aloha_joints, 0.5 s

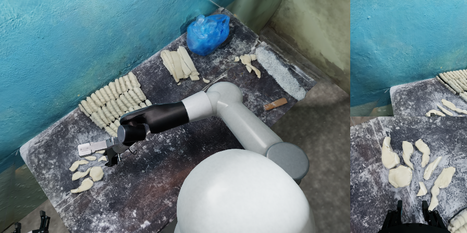R joints 77 13 -86 -81 81 53 -6, 451 154 94, 23 53 -82, 91 -41 -1, 37. L joints 14 25 -53 -121 -17 47 -57, 395 432 249, 93 -25 -28, -26 -97 0, 69. Camera 133 59 1021, 27 -24 -93, -66 -75 0
[0.241, 0.440, -0.922, -2.105, -0.302, 0.820, -1.001, 1.00, 1.340, 0.220, -1.499, -1.415, 1.407, 0.930, -0.103, 0.53]

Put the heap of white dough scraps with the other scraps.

[0.241, 0.440, -0.922, -2.105, -0.302, 0.820, -1.001, 1.00, 1.395, 0.719, -1.583, -1.734, 1.295, 0.836, 0.124, 0.46]
